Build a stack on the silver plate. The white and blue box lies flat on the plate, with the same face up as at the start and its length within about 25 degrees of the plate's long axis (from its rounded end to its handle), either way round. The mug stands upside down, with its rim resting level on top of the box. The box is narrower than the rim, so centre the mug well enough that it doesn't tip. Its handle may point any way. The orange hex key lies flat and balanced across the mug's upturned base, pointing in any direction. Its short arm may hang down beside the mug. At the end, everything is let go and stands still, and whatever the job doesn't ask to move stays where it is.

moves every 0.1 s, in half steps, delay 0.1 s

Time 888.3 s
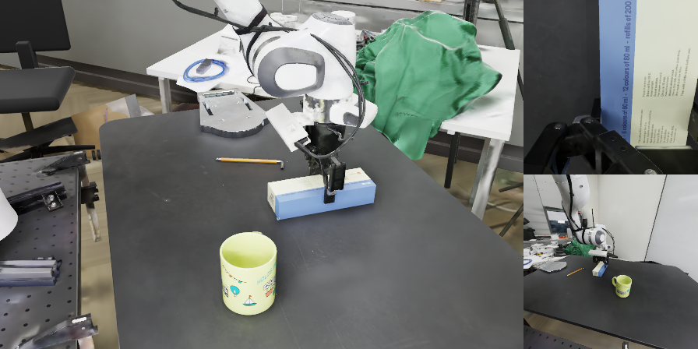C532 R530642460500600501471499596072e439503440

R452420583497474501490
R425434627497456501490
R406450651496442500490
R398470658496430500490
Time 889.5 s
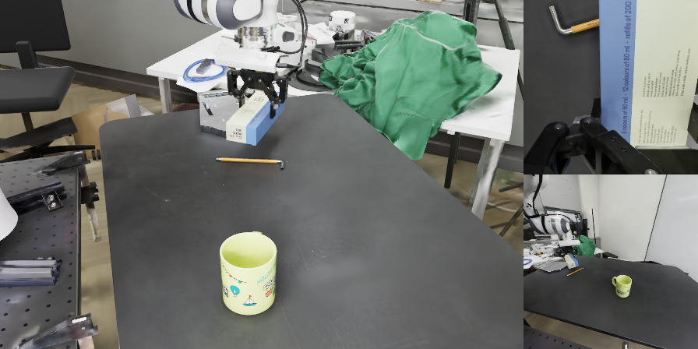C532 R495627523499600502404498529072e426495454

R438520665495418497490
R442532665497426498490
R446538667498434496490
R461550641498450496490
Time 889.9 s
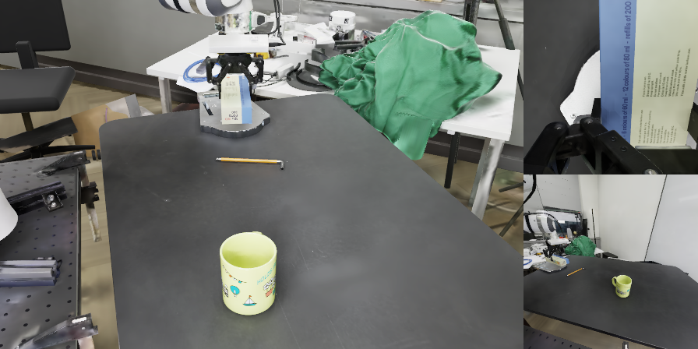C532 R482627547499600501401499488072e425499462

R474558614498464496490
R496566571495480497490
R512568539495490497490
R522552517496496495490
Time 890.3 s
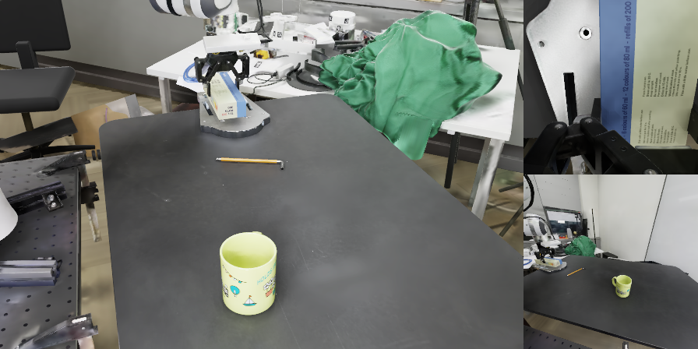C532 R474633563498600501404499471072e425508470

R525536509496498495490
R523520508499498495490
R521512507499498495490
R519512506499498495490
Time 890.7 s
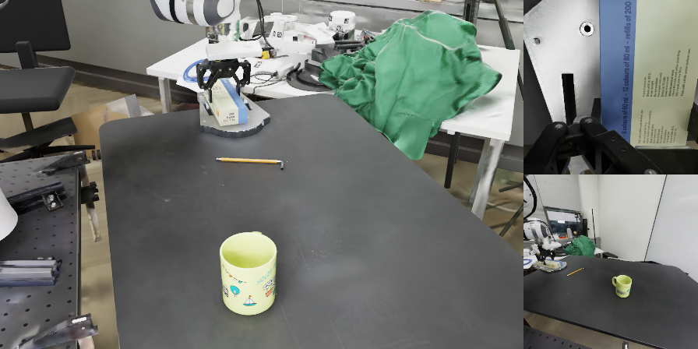C532 R475637564498600501405498470072e427512472

R518512505496498495490
R514514503
R510512503
R502508504
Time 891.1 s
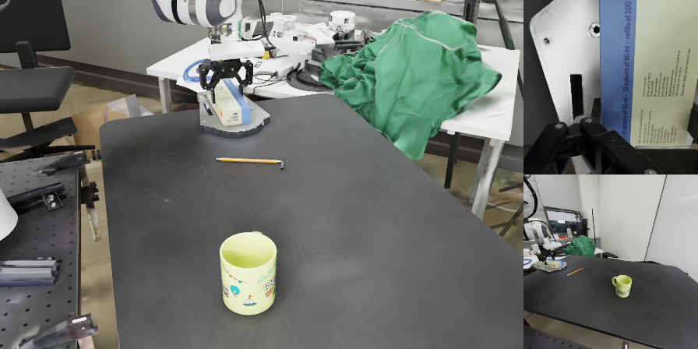C532 R477638564499600500405499469072e427513473

R499502502
R497502501
hold
hold
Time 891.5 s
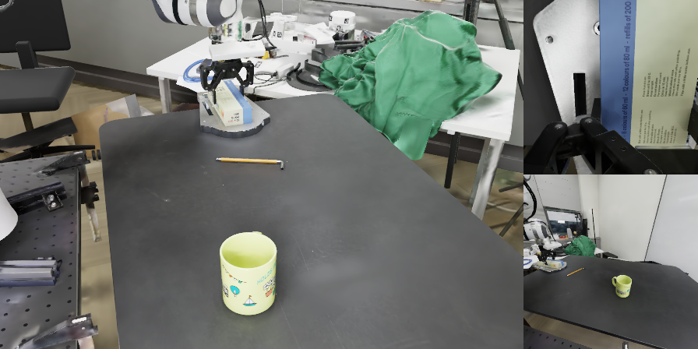C532 R477638565500600499405500469072e427514474

R498502499
R497502498
R498502499
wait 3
R498502499500500500516
R498500499500500500516
R498478499500500500516
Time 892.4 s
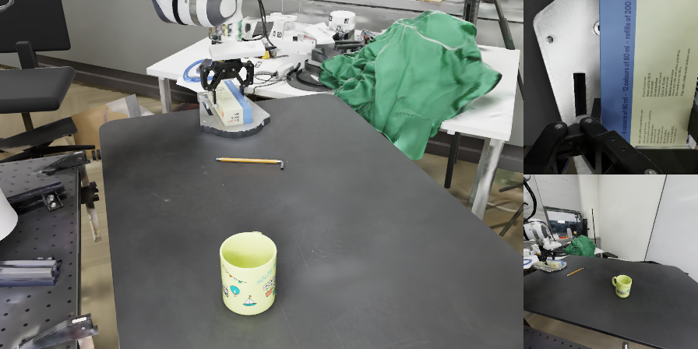C532 R477638565500600499405500469076e427514474

R498456499500500500510
R502414480503506499500
R503376463505512499500
R503368410513530501500
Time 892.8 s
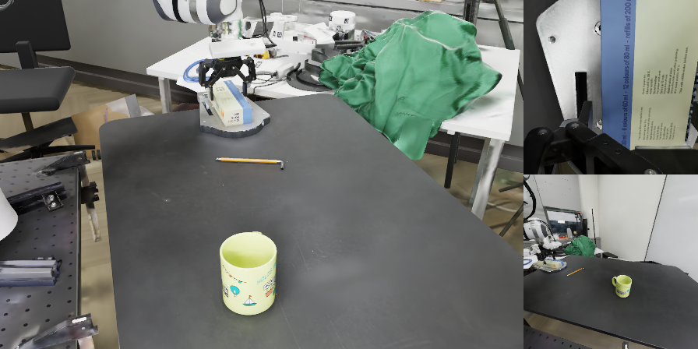C532 R478635565501600499405500470088e426512472

R496374357520546502500
R492398313528564504500
R488420288534576506500
R482438278539588508500
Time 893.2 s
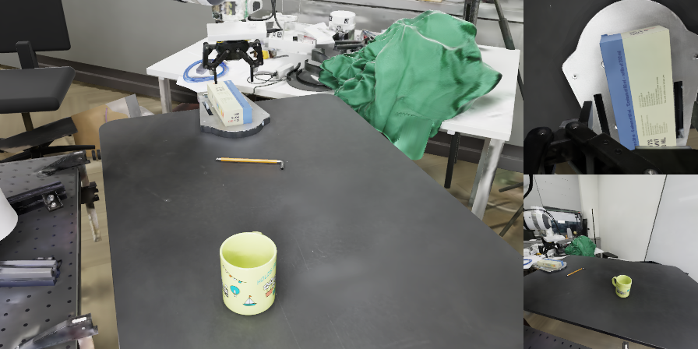C532 R483620551501600508400501492088e423497461

R476446276540594511500
R476454288539594513500
R478458301536590514500
R484464315533584514500
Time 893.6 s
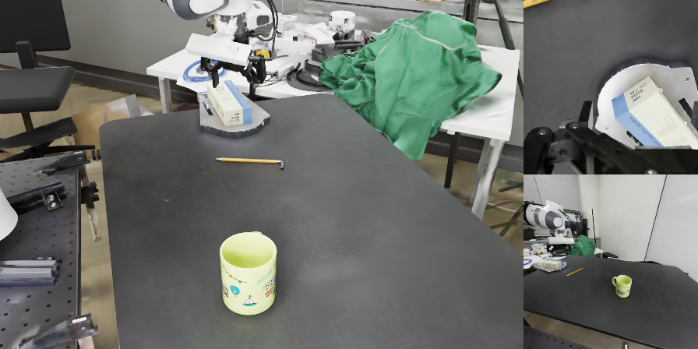C532 R483615523499596528409488539088e415482443

R489468326532582516500
R496472322534586522500
R500476315537588528500
R498478310541590537500
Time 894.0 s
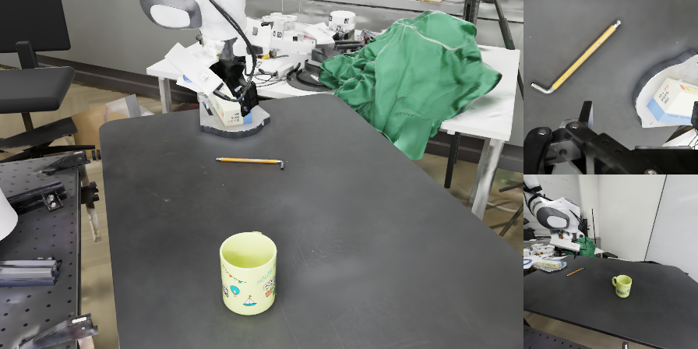C532 R484612499503589546438466571088e407476433

R498480310544590544500
R500480311546588549500
R500482315547586555500
R500486323548584565500
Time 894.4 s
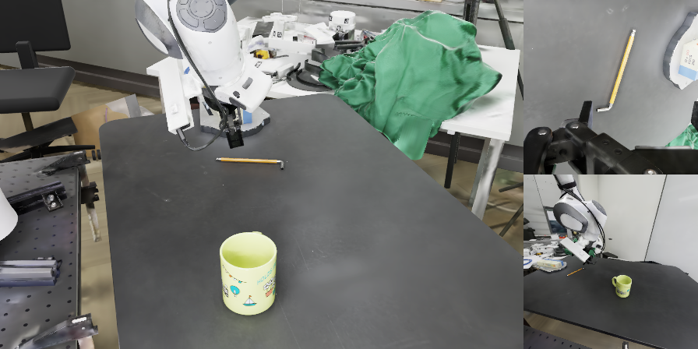C532 R486611472506578563486439578088e404474425

R502490328550582570500
R503498329551576575500
R509506328553572581500
R516514323552566585500
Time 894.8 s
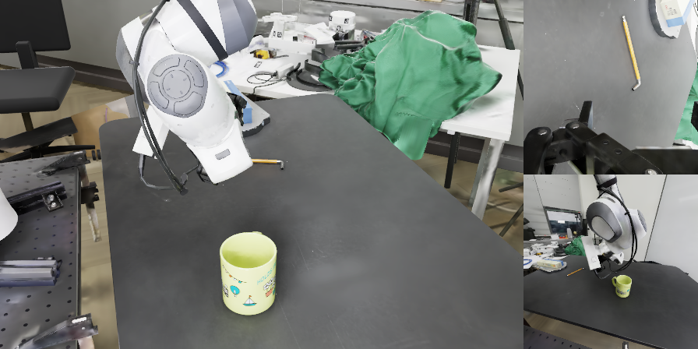C532 R486609446510562578539426554088e407475414

R523520319555560589500
R527528317554552591500
R528534315554546591500
R529544316551538587500
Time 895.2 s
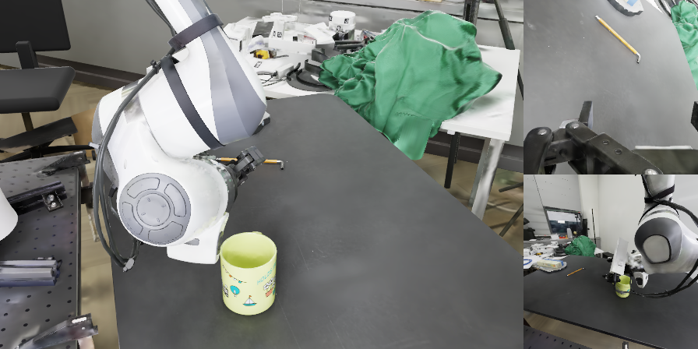C532 R487611419513544589581444516088e417485398

R530552314551532584500
R531568324545524574500
R533580334540518567500
R530588383530510547500
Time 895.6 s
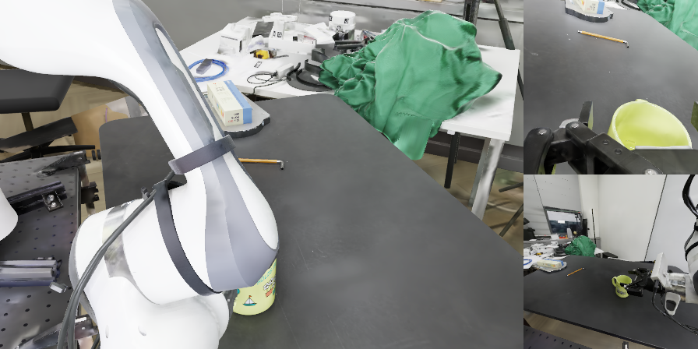C532 R489617393515528595598481490088e427503380

R526590427522504531500
R520562465513500517500
R518530485508498507500
R516502488
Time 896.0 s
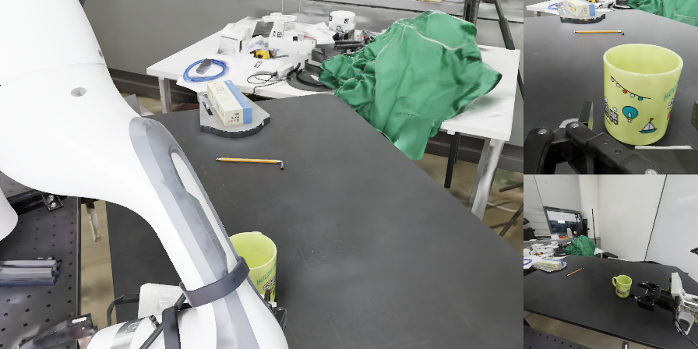C532 R491631382514520597599500486088e432522370

R514486487
R510482490
R508484493
R505488496
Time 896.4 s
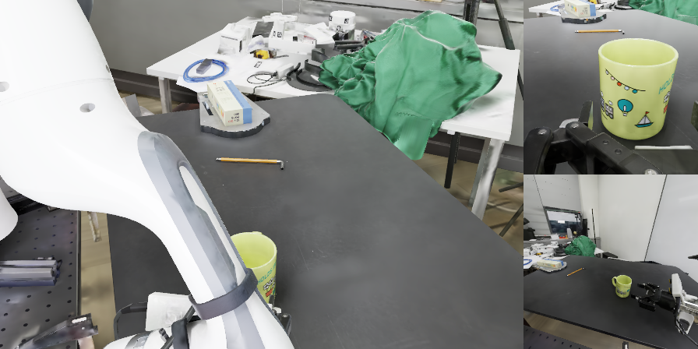C532 R493631381513520597599500487088e433525369

R502492497
R499492497
R498494496
R498496499
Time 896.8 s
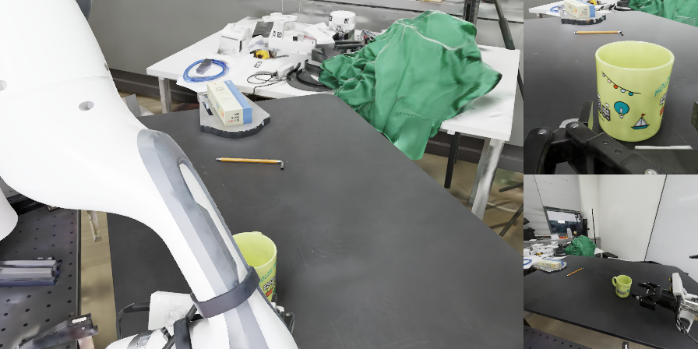C532 R493631381513519597599500487088e433525369

R498496499
R499498502
R500498504
R500498504
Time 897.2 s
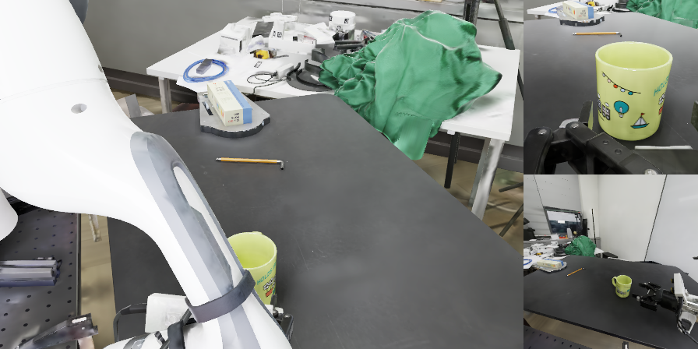C532 R493630380514519597599500486088e432525368

R498498503
hold
hold
hold
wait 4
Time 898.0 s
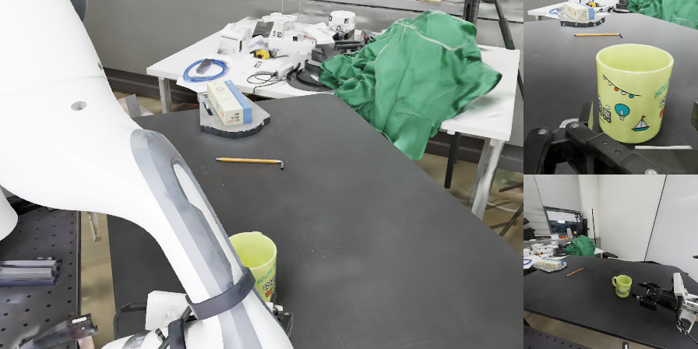C532 R493630381513518597599500486088e432525368

hold
hold
R503508527
R505514556
R511520578
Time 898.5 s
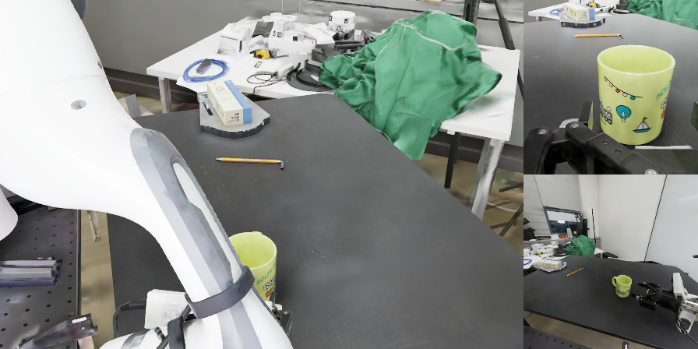C532 R492630382513518597599501487088e432524369

R517522591
R520518581498504496500
R519516568497504494500
R518512554497506494500
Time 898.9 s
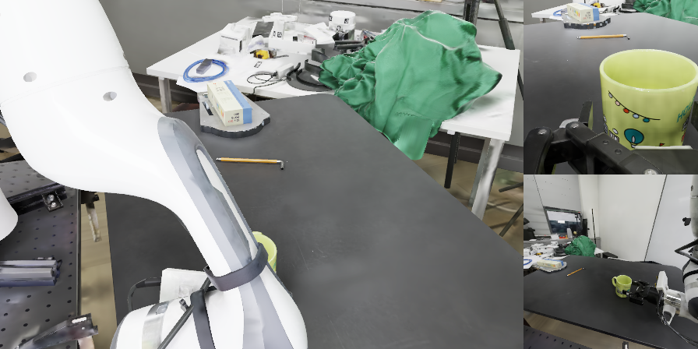C532 R493632394511518598599503489088e435522373

R517510547497506494500
R514508531499506495500
R512506519499506495500
R514506508498506492500
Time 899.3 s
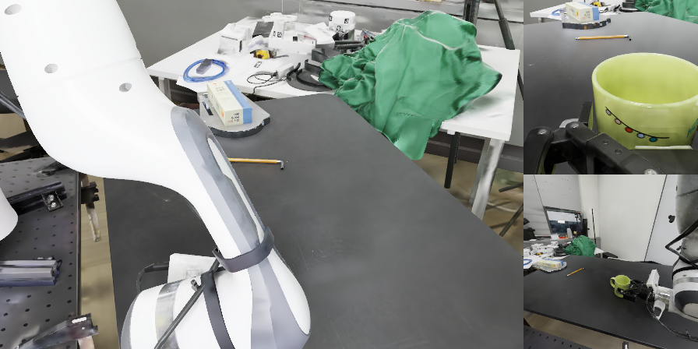C532 R493633400510519598599503489088e436520375

R512506502498506492500
R513506501498506492500
R513506501499506495500
R512504502499506495500
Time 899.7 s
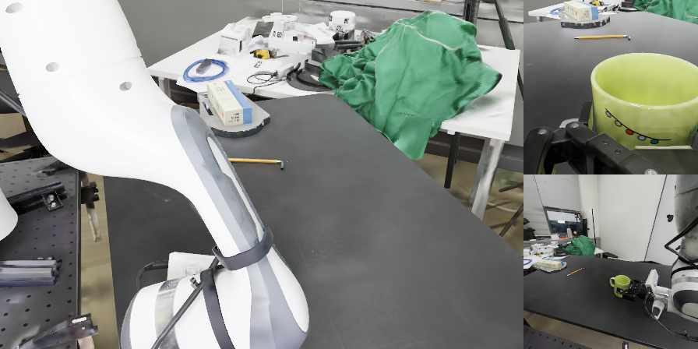C532 R494634401512519598599502488088e436520376

R509502501
R506502501
R504500500
R504500500
